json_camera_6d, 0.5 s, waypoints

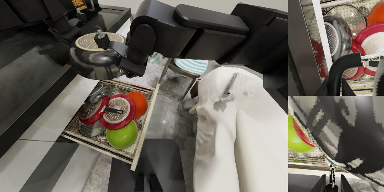R -51 -79 325, -34 33 88, 20 -89 41, 16. L -299 -214 421, -3 39 92, 89 44 -15, 15. Base. Camera 323, 0 -50 -87
{"right": {"position": [-0.051, -0.079, 0.325], "rotation": [-0.918, -0.315, -0.242, 0.197, -0.890, 0.412], "gripper": 0.016}, "left": {"position": [-0.299, -0.214, 0.421], "rotation": [0.462, -0.812, 0.357, 0.886, 0.438, -0.150], "gripper": 0.015}, "base": [0.000, 0.000, 0.000]}

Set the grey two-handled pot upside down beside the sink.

{"right": {"position": [-0.133, -0.073, 0.318], "rotation": [-0.926, -0.222, -0.305, 0.095, -0.920, 0.380], "gripper": 0.000}, "left": {"position": [-0.395, -0.192, 0.399], "rotation": [0.385, -0.863, 0.328, 0.922, 0.376, -0.096], "gripper": 0.000}, "base": [0.000, 0.000, 0.002]}
